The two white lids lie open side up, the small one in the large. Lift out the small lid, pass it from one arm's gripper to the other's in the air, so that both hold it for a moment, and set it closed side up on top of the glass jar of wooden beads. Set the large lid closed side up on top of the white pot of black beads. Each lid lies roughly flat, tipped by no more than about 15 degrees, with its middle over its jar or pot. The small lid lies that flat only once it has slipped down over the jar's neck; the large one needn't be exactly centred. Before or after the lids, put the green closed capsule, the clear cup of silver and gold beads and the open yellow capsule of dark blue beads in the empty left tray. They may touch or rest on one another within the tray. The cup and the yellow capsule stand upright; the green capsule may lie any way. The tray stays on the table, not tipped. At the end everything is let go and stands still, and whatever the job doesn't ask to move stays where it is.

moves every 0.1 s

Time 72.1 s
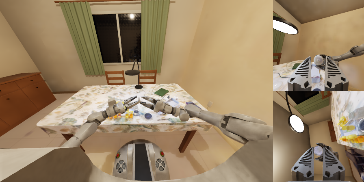C530 R504590378407474524470594485040e596578291 L502588375590476537536492407063e406583264 E500530

L507502502
L505502501
L503501500501500500495
L502501500500500501495e498497503
L502501499500501501492e497497503
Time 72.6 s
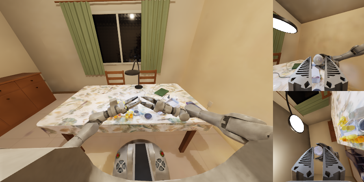C530 R504590378407474524470594485040e596578291 L503589376590477537536492407057e406583265 E500530

L500499500500501500492
L500500500500500500492
L500499500500500500492
L500500499500500500492
L500502499500500500492
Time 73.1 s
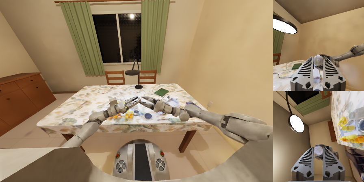C530 R504590378407474525470594485040e596578291 L503588376590476536536492407042e406583266 E500530

L500502500500500500492
L500501500500500500492
L500501500500500500495
L500501500500500500495
L500501500500500500506
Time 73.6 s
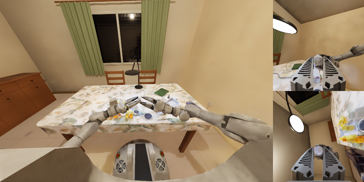C530 R504591378407474524470594485040e596578291 L503589375590476536536493407041e406583266 E500530

hold
hold
hold
R500500500500500500518
R500500500500500500518
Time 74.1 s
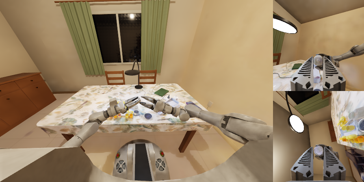C530 R504591378407474524470594485050e596578291 L503589376590477537536492407041e406583266 E500530

R500499500500500500512
hold
hold
hold
hold
R508503501500499500512 L495498498498500504500
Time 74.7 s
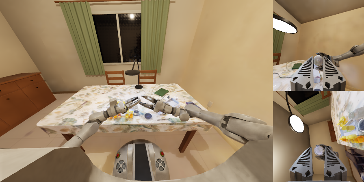C530 R505591378407474524470594485059e595578292 L503588375590477536536493407041e405582266 E500530

R518507504500499500512 L489496496497499508500
R520508505500500500515 L485503501495499513500
R518505506500500500510 L488512505493499516500
R510504502500500500506 L492518514492498518500
R502499502 L495522518493499518500
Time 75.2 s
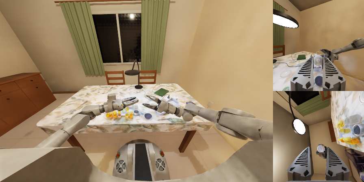C530 R513593380407473524469594485076e592576297 L498593378592503539539491408041e395572264 E500530

L497521521494499518500
L496520523494498518500
L496519523494498518500
L496518523494498518500
L495516524494498517500
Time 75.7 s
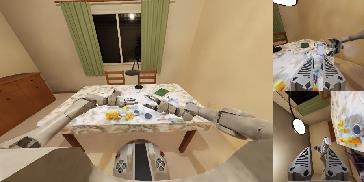C530 R513593380407473524469594485076e592576297 L498605387585535538544492410041e393563276 E500530

L495515525494498517500
L495515526495498517500
L496513526495498517500
Re503496502 L496512526495498517500
Re504496502 L496511527495498517500
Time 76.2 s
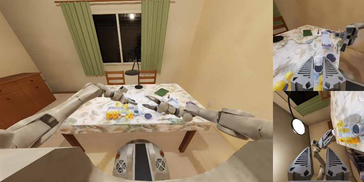C530 R512594380407474524469594485076e592576297 L495617397569564534547495412041e398554294 E500530

R502498502 L497511526495498516500
L498509526495498516500
L500502518497499509500
L502499515498499506500
L500510512498498508500
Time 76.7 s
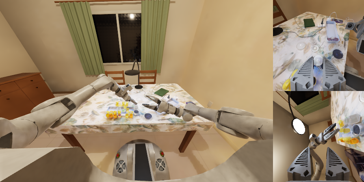C530 R512594380407474524470594485076e593575297 L494624406554579529550498413041e409546309 E500530

L502509512498499507500
L501506511498499505500
L502504508499499503500
L503504505
L501506503
